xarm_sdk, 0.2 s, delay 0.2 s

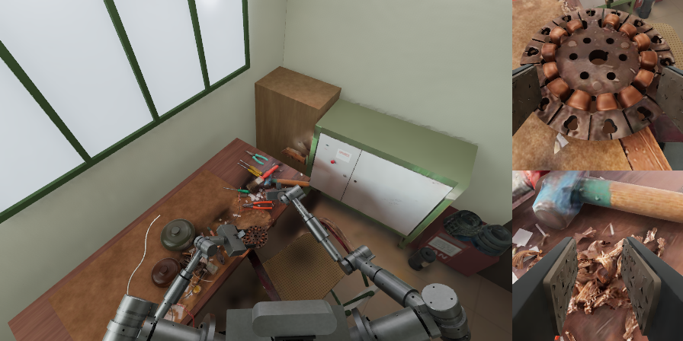R 733 -61 60, 70 3 -71, 5 -100 0, 28. L 456 107 39, 34 -67 -66, -89 -45 0, 78. Camera -97 64 1222, 65 -1 -76, -3 -100 -2
right.set_servo_cartesian([733.1, -60.8, 60.5, 179.8, -44.8, 2.9])
right.set_gripper_position(304)
left.set_servo_cartesian([455.6, 106.6, 38.6, -179.7, -48.4, -63.7])
left.set_gripper_position(850)

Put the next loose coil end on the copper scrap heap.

right.set_servo_cartesian([731.9, -59.7, 66.4, 179.7, -44.8, 2.7])
right.set_gripper_position(307)
left.set_servo_cartesian([456.9, 105.7, 40.8, -180.0, -47.7, -63.5])
